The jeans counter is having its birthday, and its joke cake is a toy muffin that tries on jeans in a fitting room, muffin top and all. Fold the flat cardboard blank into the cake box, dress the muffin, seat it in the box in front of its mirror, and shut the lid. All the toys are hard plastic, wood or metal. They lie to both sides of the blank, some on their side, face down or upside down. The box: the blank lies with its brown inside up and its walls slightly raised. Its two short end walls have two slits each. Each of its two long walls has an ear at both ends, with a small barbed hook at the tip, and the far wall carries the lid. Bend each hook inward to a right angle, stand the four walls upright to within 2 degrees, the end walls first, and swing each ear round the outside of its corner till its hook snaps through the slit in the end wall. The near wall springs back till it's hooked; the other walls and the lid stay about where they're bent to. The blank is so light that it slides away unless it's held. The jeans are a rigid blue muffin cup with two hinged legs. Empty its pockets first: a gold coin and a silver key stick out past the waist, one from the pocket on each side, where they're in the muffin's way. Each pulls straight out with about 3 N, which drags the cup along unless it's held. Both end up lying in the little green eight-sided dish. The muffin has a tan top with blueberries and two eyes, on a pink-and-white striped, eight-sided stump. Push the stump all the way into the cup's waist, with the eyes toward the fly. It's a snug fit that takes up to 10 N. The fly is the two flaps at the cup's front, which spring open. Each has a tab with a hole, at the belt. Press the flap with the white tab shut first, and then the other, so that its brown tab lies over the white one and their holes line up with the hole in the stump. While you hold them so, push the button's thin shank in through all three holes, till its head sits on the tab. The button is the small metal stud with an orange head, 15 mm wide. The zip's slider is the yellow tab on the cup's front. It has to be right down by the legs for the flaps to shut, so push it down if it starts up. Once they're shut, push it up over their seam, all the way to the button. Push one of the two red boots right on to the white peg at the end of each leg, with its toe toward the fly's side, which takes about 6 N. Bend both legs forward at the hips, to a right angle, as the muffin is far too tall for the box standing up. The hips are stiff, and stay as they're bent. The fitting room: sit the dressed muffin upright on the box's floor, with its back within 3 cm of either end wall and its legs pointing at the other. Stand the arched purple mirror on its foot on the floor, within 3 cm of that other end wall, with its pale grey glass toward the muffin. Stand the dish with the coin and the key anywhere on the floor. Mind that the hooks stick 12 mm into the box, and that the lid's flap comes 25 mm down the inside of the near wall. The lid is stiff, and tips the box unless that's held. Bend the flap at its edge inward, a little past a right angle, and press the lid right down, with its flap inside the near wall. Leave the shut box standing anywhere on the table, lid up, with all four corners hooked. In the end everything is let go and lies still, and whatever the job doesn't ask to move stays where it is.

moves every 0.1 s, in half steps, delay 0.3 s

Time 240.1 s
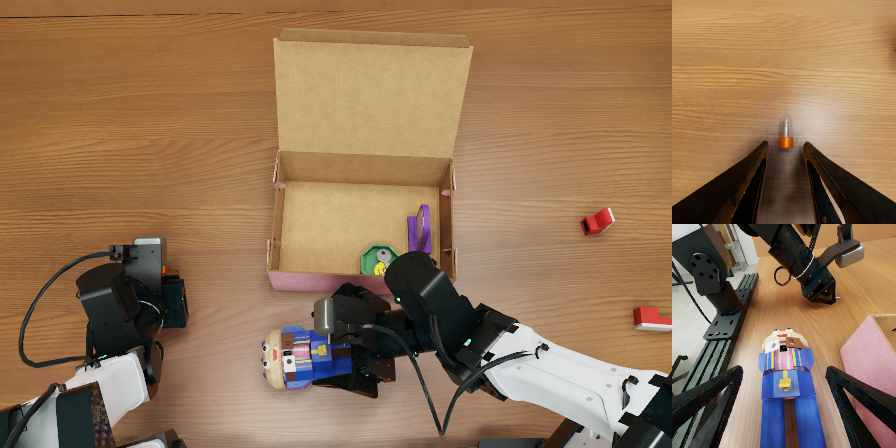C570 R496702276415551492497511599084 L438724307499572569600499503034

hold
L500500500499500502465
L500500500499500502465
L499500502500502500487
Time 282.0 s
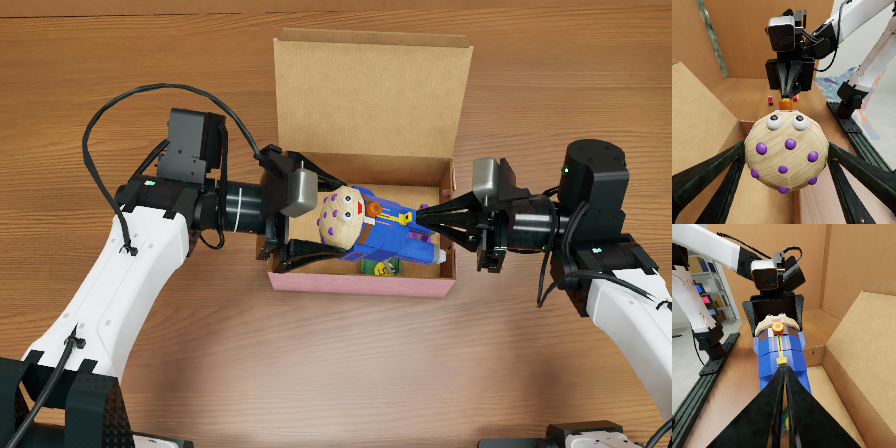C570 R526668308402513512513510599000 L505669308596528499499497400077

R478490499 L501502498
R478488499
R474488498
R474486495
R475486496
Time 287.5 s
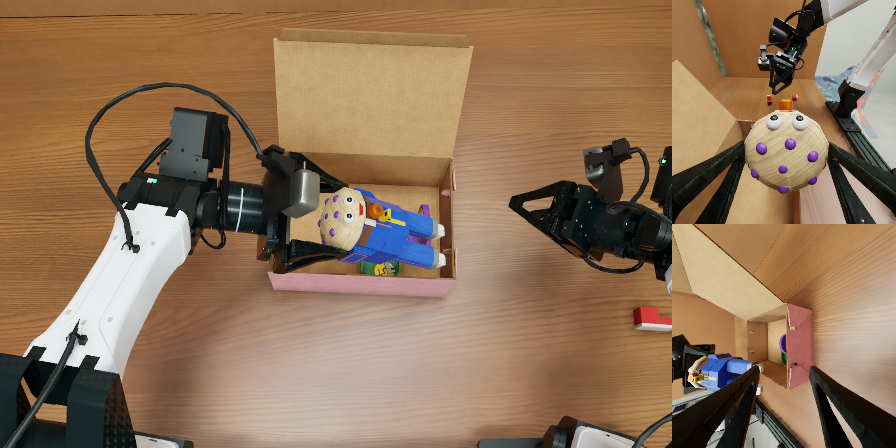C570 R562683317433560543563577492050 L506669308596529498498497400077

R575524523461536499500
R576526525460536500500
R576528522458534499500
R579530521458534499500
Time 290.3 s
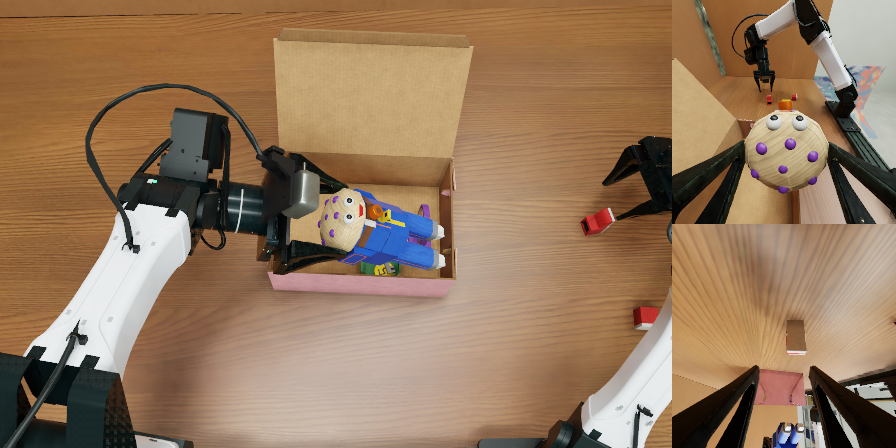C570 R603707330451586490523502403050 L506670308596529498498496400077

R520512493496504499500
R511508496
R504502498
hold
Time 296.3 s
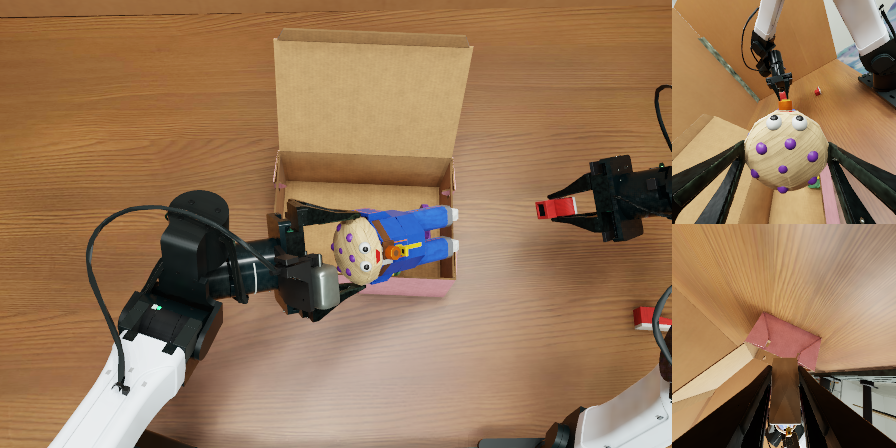C570 R573689320431571515518537409023 L510667298595521524508555417077

R432448494521486526490 L498504526504480501490
R436454492519486524490 L496500529502480501490
R454466495516488519490 L497498528504482501490
R462472497512490517490 L498496526504484501490
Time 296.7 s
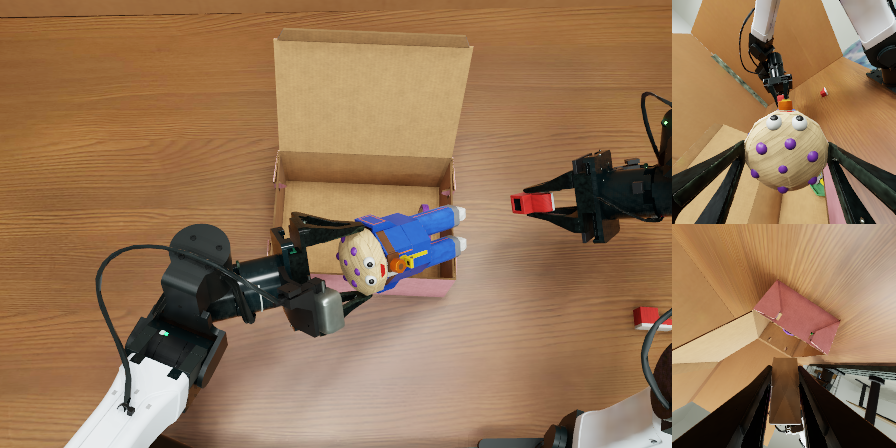C570 R562681319423561518519549415023 L511667296595515528512564424077

R465476497511490516490 L498496526504484501490
R465478497511490516490 L498498523502486501490
R470478497510490513490 L497500520502488501490
R474482498509492512490 L498500516502490501490
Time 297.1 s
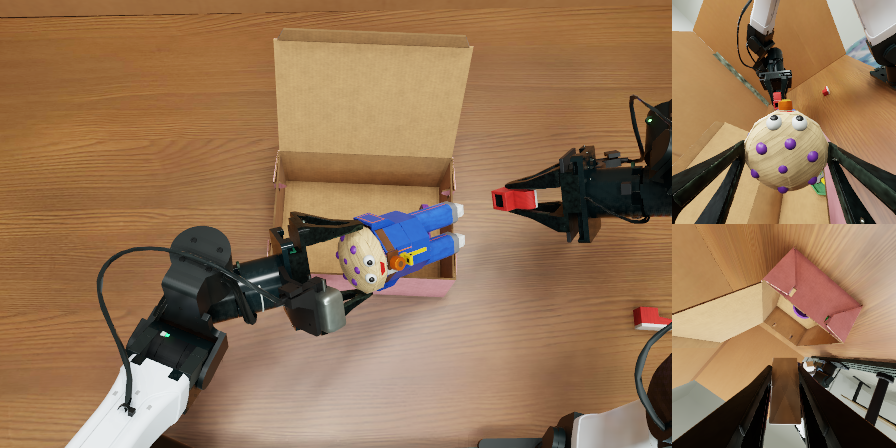C570 R555675318417553518518556419023 L511667296594515530514564424077

R478486499508492509490 L499500512
R480486497508494509490 L500502507
R480486497508494509490
R480486497508492509490
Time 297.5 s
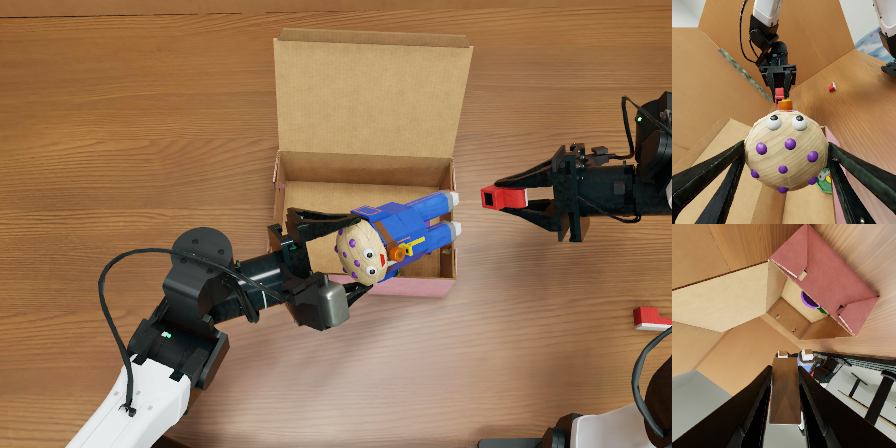C570 R551672317414548517518560422023 L511667298592515535517565426077

R484490498504494508490
R489496502504496505490
R492498501504496505490
R493498500
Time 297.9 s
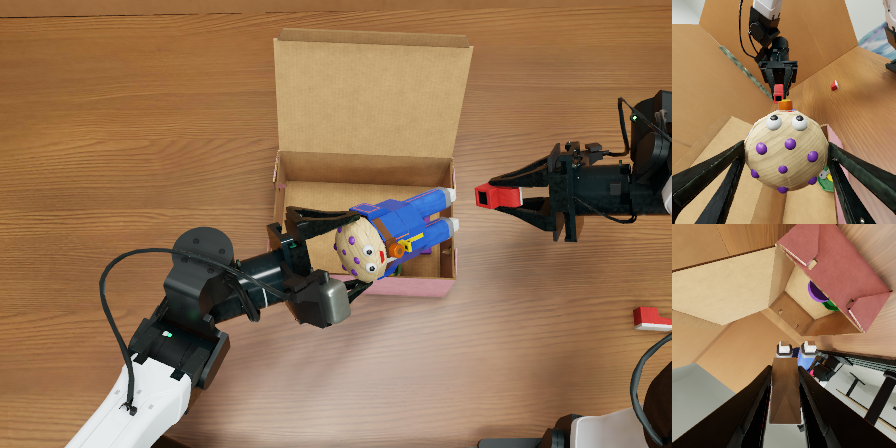C570 R549670317412545516518563425023 L511667299592516536518565426077

R494498501
R494500501
R494500501
R496502502
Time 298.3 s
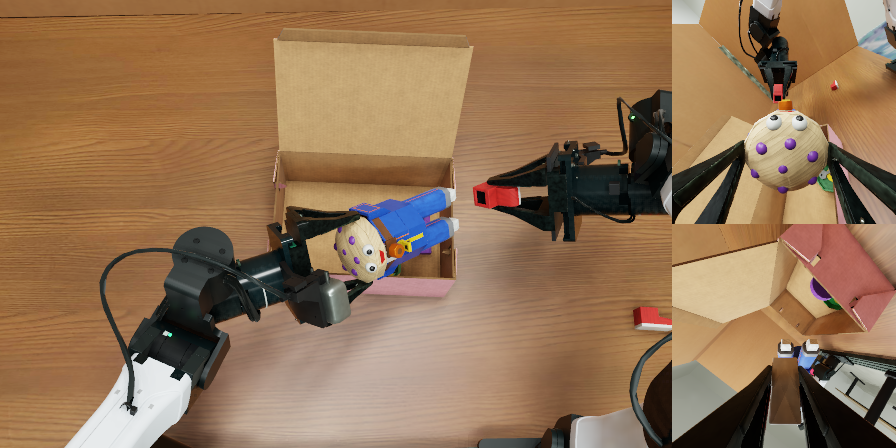C570 R549670317412544516518564425023 L511667299592516536518565426077

R499504502
R500504503
R500506503
R500506503
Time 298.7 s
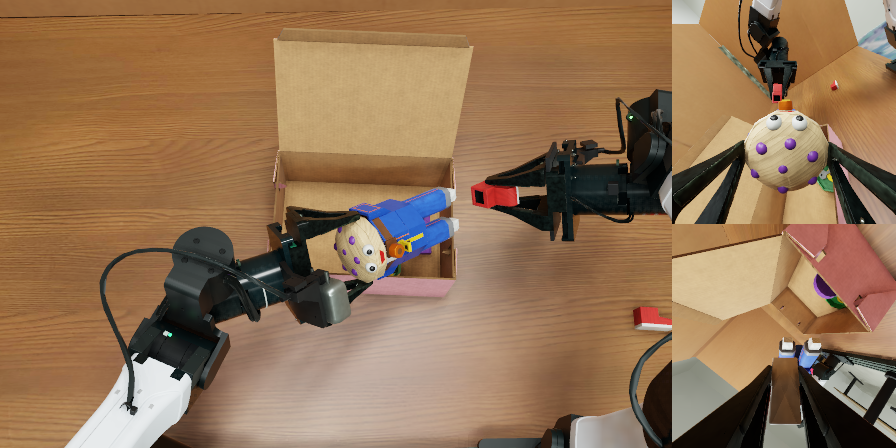C570 R548669317411543516518565427023 L511667299592516536518565426077

R502504501
hold
hold
hold
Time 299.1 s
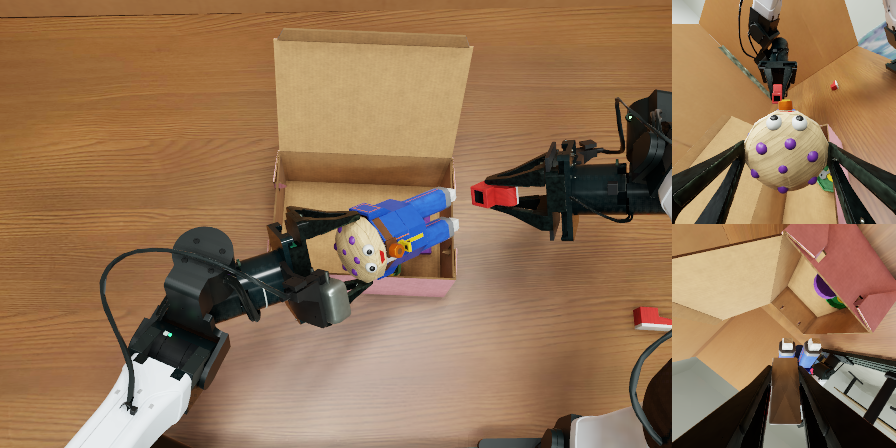C570 R548670317411542516518565426023 L511667299592516536518565426077

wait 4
R512520514498502503490
R522536524495502506490
R520534523495502506490
R506524525
R492512524509502502490
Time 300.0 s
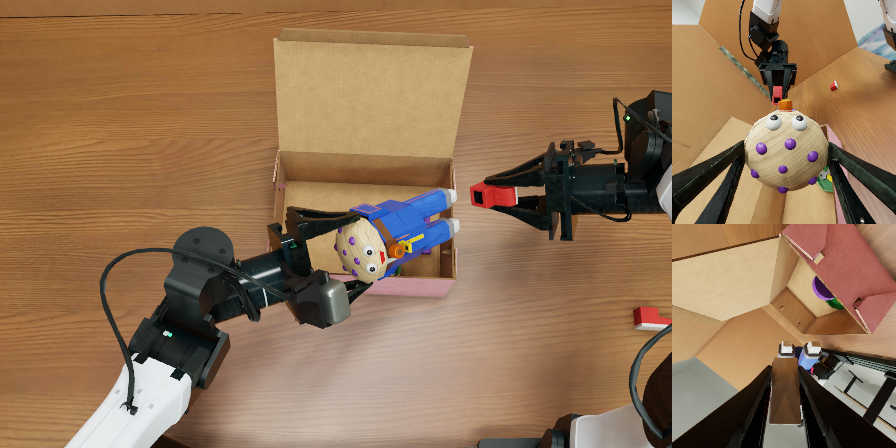C570 R548672318410542514518564425023 L511667299592516536518565426077

R486516522
R485516506492502504490
R481518496486502505490
R480516497490502503490
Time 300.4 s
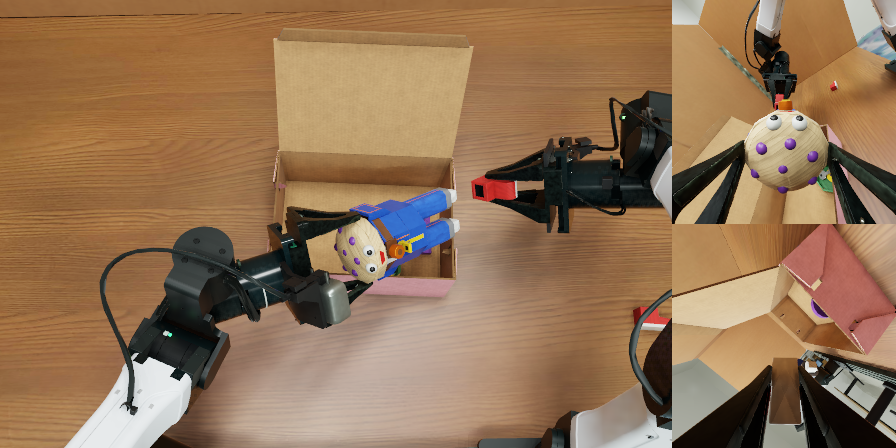C570 R550677323410541517517567428023 L511667299592516536518565426077

R480514497490502503490
R481510496490502503490
R482504491490502503490
R481500486492502501490
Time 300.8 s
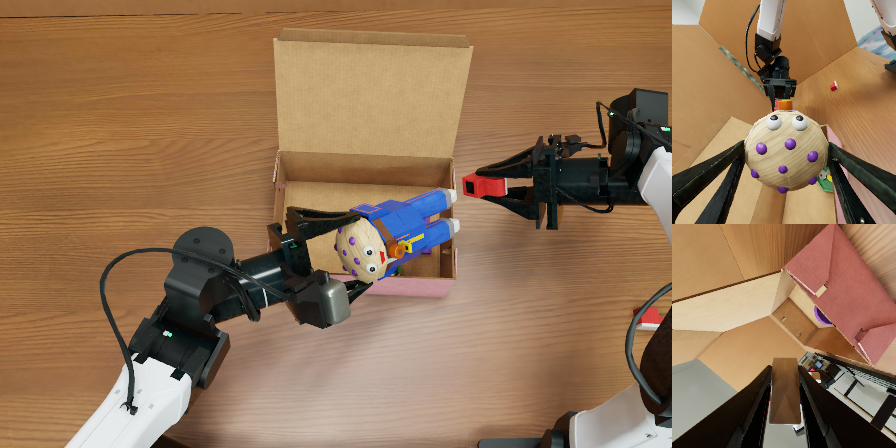C570 R547679324410540516517567427023 L511667299592516536518565426077

R484496485493502502490
R490490487
R494486488
R496486489
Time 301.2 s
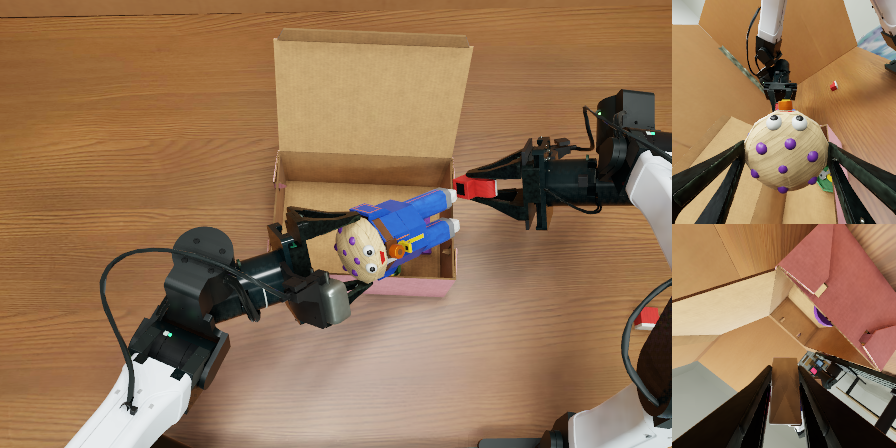C570 R545681324410540515516565425023 L511667299592516536518565426077

R494488491
R496488492
R496488492
R496488492
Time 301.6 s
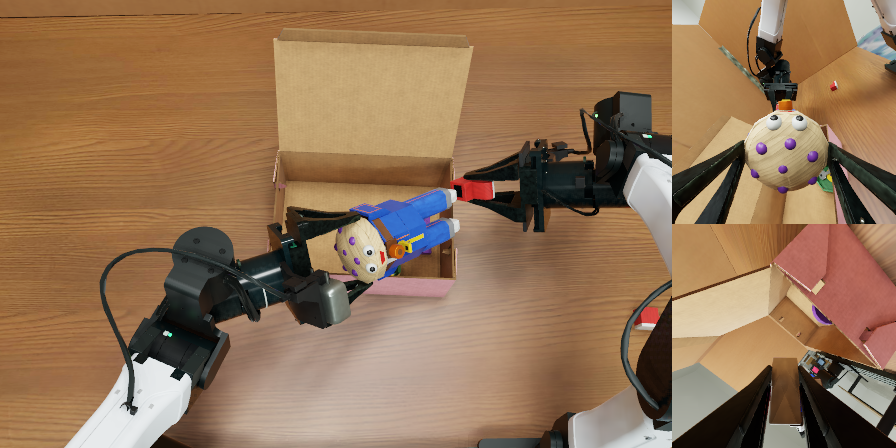C570 R544681324410540515515563424023 L511667299592516536518565426077

R496494495
hold
hold
hold
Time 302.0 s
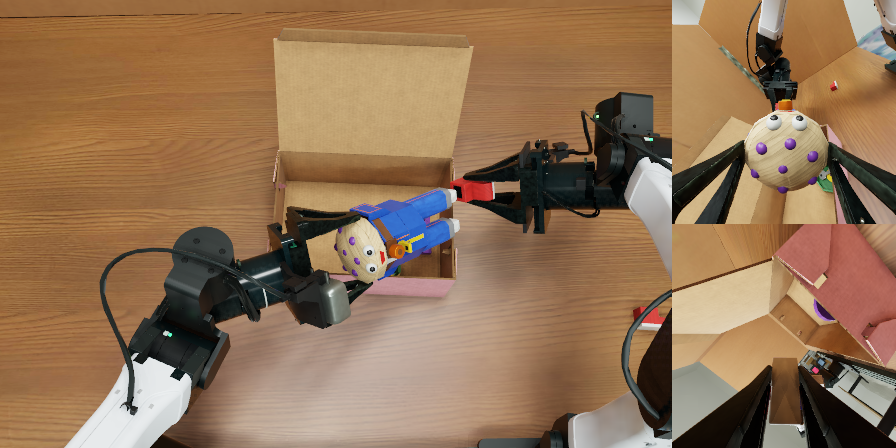C570 R544680323410540516515564425024 L511667299592516536518565426077

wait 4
R497498498
R492496494
R487492490
R484490491
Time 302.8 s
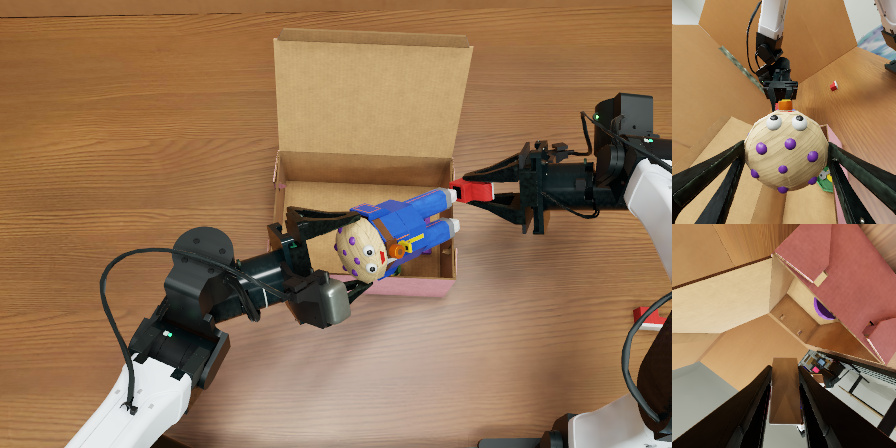C570 R544680323410540516515564424024 L511667299592516536518565426077

R486490489
R486492489
R486494489
R486492489496500502490 L500502500499500502490
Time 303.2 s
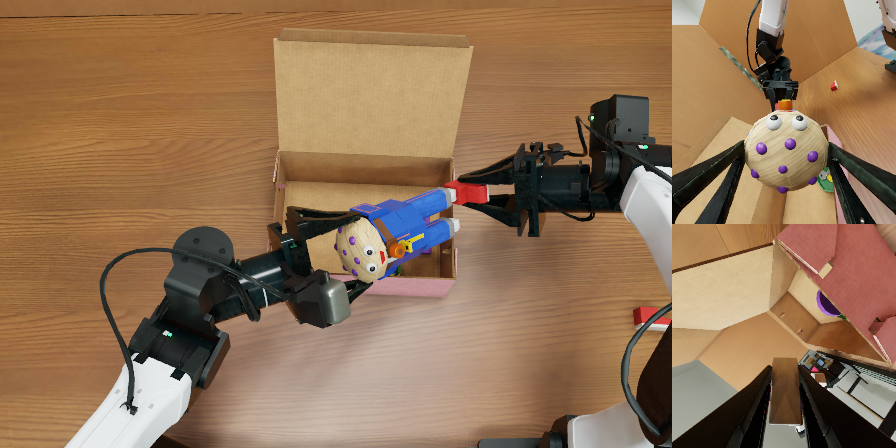C570 R542679322409539516515565426024 L511667299592516536518565426077

R482488487495496504490 L500504500
R479486484495494506490 L500506500496500502490
R478484486498492506490 L500508500
R480484487500494507490 L500508500
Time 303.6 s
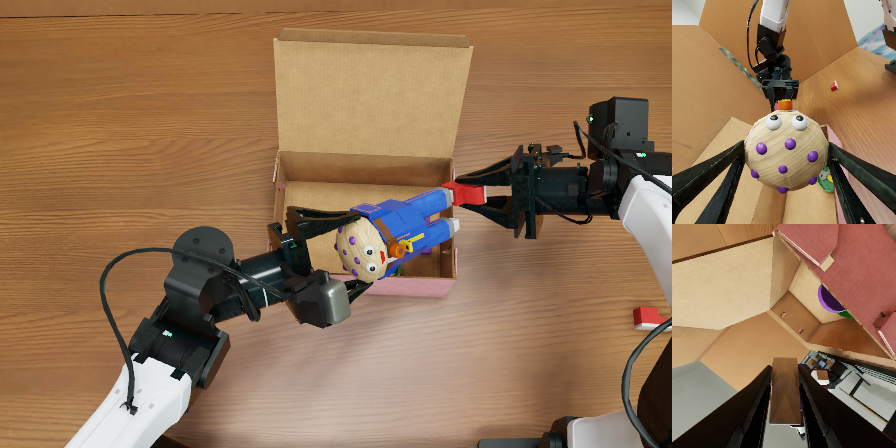C570 R541678321410540517514565425024 L511667299592515536518565426077

R481484488500494507490 L500508500
R486486489498496506490 L500506500
R487488490500496507490 L500508500
R487488490500496507490 L500508500
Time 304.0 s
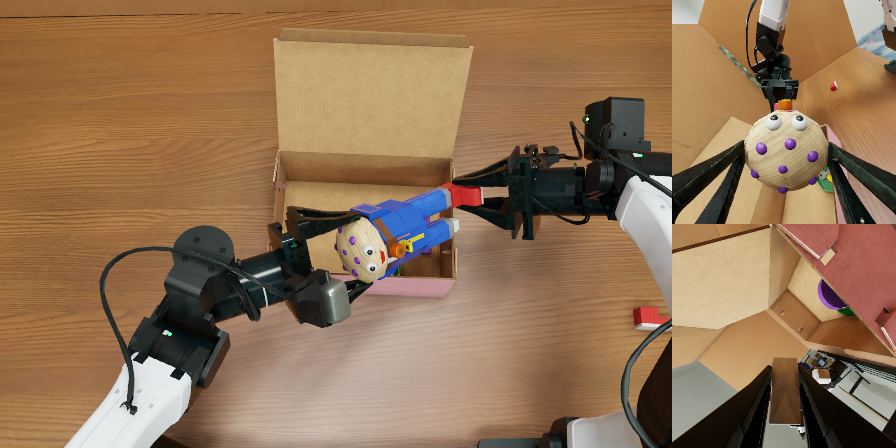C570 R540678320410540516515564425024 L511667299592516536518565426077

R487488490500496507490 L500508500
R487488490500496507490 L500506500
R489488492500496507490 L500506500
R489488492500494507490 L499506502
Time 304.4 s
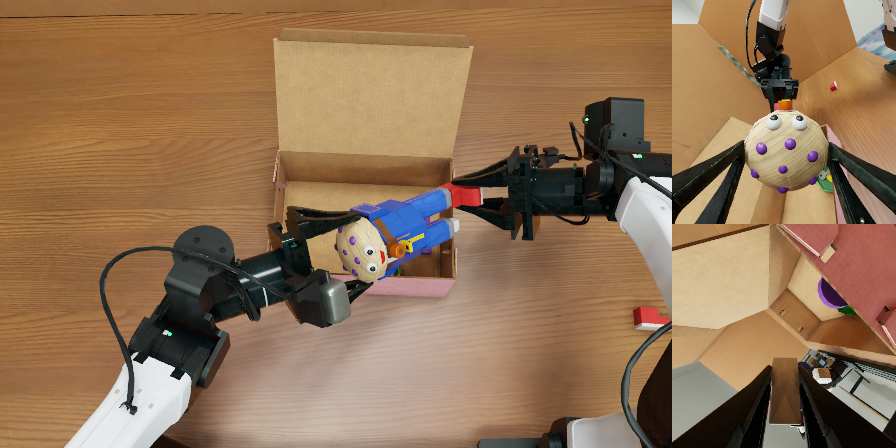C570 R540677320410540516515564424024 L511667299592516536518565426077

R488488493501494506490 L499504502
R489486494502496507490 L499504502
R488486496502496507490 L499504502
R489486494501496506490 L499504502
R488488493500496507490 L499504502
R489486494502496507490 L499504502
R489486494501496506490 L499504502
R488486493500494507514 L499504502
R488486496502496507509 L499504502
R488486496502496507507 L499504502
R513502510
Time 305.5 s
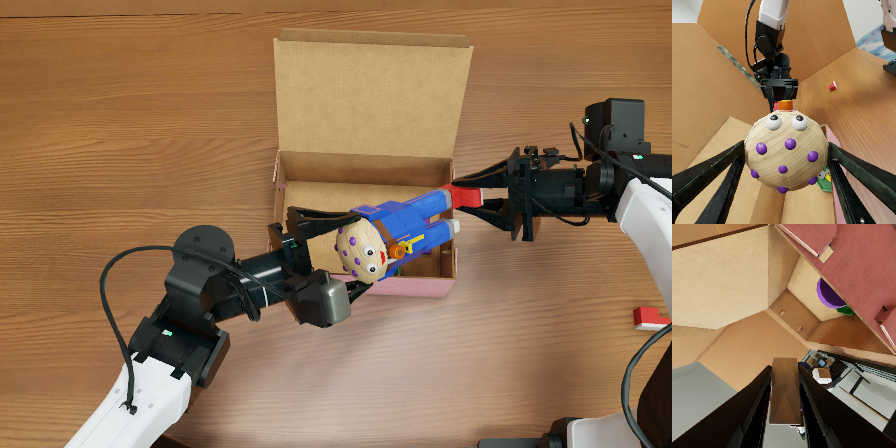C570 R540678320410540516515564424024 L511668299592516535517564425077

R518510513499506494500
R516512512499506494500
R514512511499504494500
R532510511500506490500
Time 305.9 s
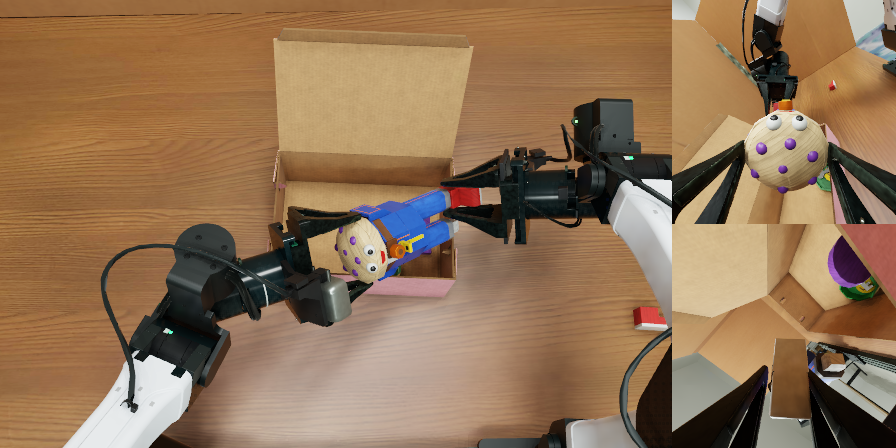C570 R536674317407535512515564425032 L511668299592517535517563425077

R550506510501506488500
R568498509507504488500
R578494506511500488500
R562498507517496488500
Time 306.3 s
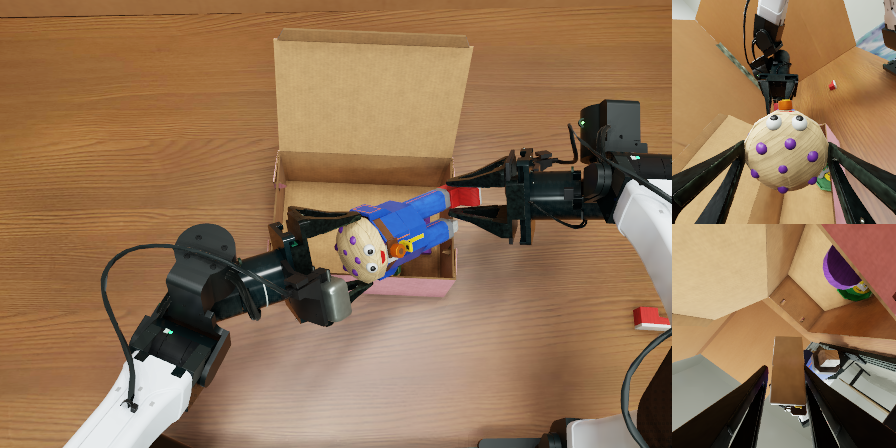C570 R538674317407535513513562423032 L511668299592517535517563425077

R555514503536494482500
R550528493548496476500
R556538479549498471500
R555542466548500469500
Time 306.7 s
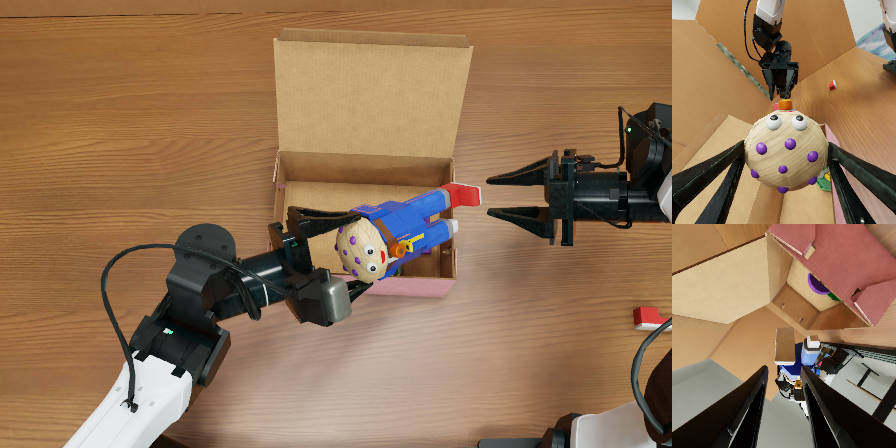C570 R549672317409537517511562422032 L511668299592517535517563425077

R553542465548500466500
R553544465546500465500
R553546465543500462500
R553548465541500461500
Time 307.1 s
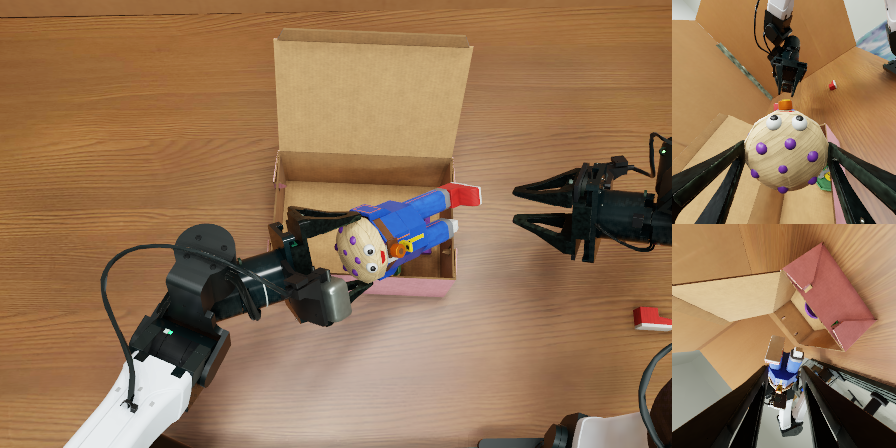C570 R558676314413541529516578439032 L511668299592517535517564425077

R553548465540500460500
R553546465538500459500
R555546466536500455500
R555548466535502453500
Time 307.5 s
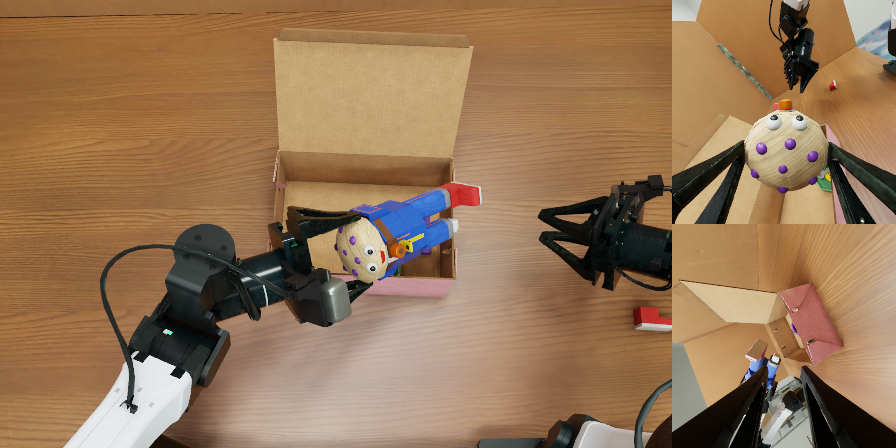C570 R568681310422545543527587458032 L511668299592517535517564425077

R555548463531502451500
R553548462529502451500
R555548463525500449500
R556550465522500447500
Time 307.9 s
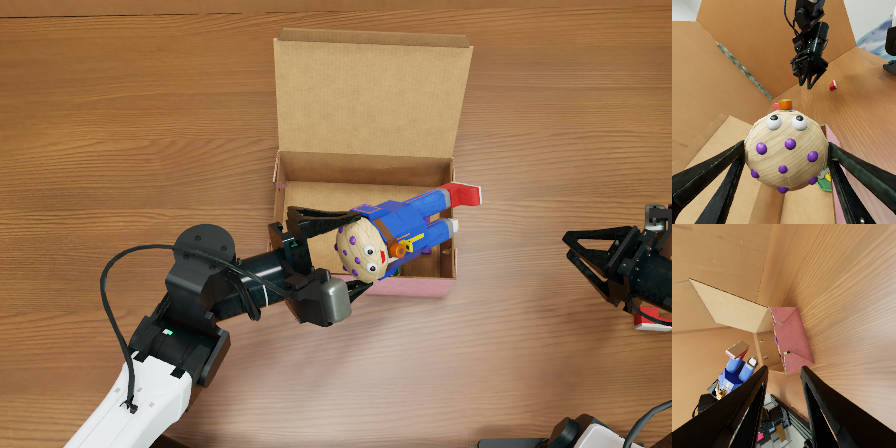C570 R577687305434549557542587474032 L511668299592517535517564425077

R556550465521500446500
R555550463516500445500
R553550462513500445500
R553550462511500446500
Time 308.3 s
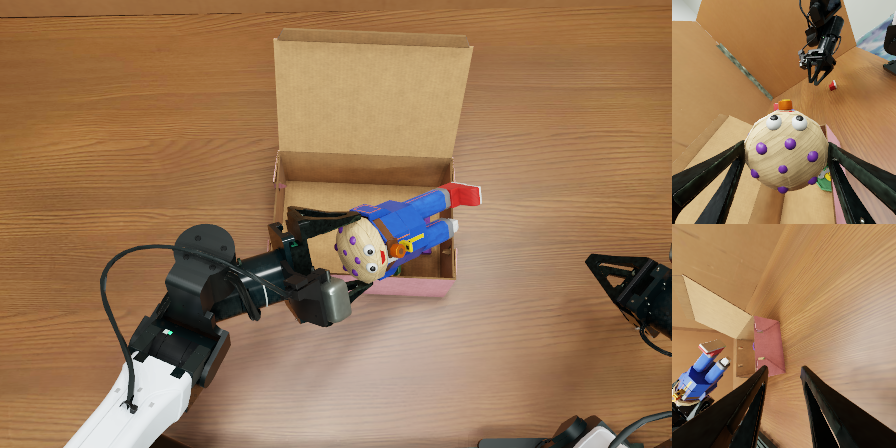C570 R587692300449553568561578485032 L511668299592517535517564425077

R554550461506498445500
R554552461505496444500
R554552461500496443500
R553552459497494443500
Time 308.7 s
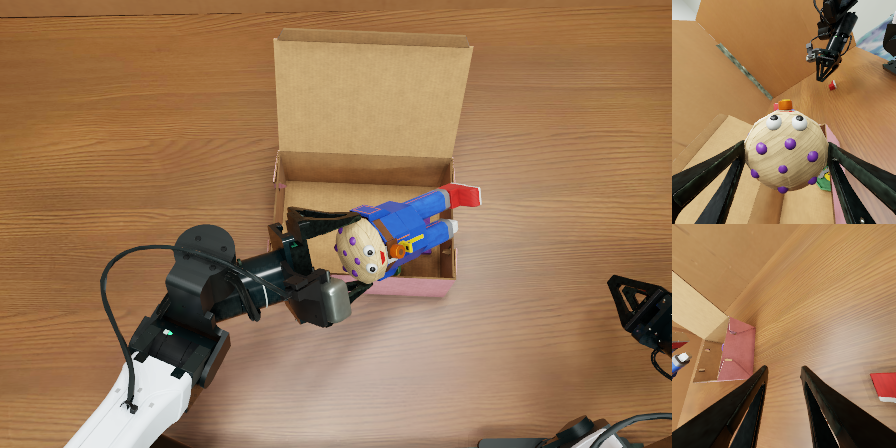C570 R597698295467556576579560490032 L511668299592517535517564425077

R547550463494494448500
R541548465492492454500
R530546470491492466500
R515538476490494477500
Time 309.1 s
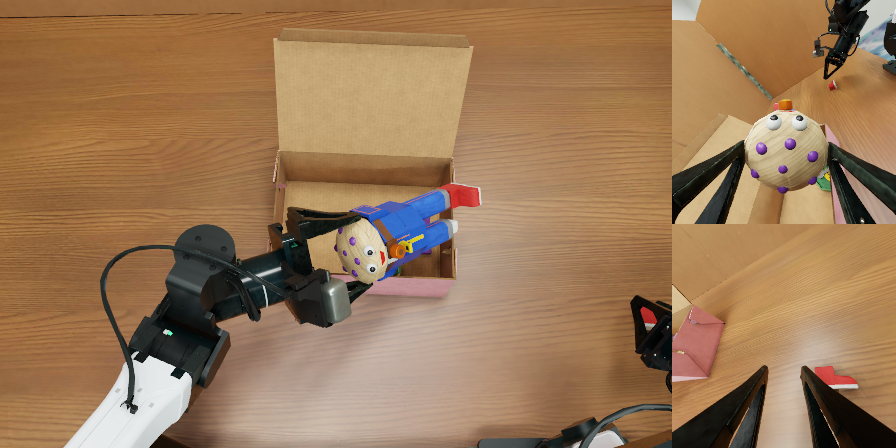C570 R608704291486559579594534491032 L511668299592517535517564425077

R510534480490494483500
R509532482489496484500
R512532481490498487500
R509530482490498490500
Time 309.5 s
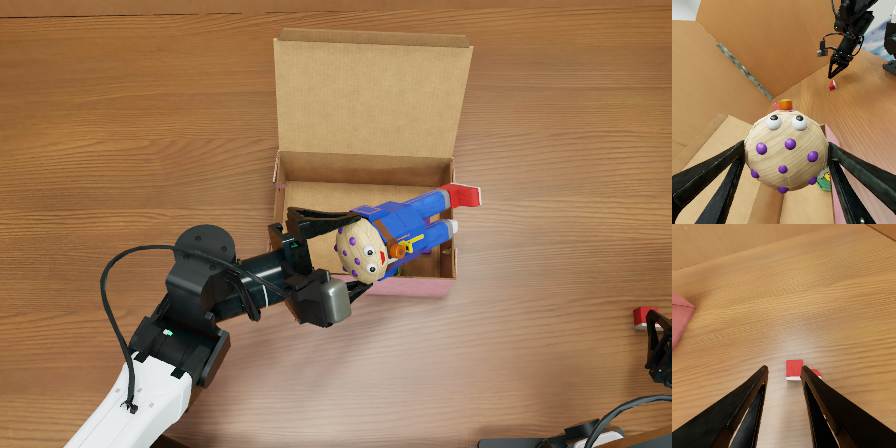C570 R614707287496561579599516493032 L511668299592517535517564425077

R508530483490498490500
R508530483490498490500
R505530484490498490500
R502528484489498494500
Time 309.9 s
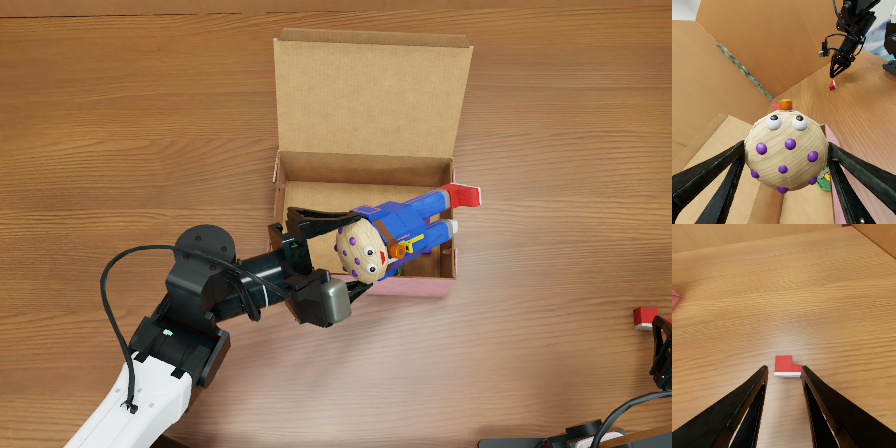C570 R617709286500562578600507494032 L511668299592517535517564425077

R497526488491500498500
R496522489492500501500
R494520491493500502500
R493520490492500504500
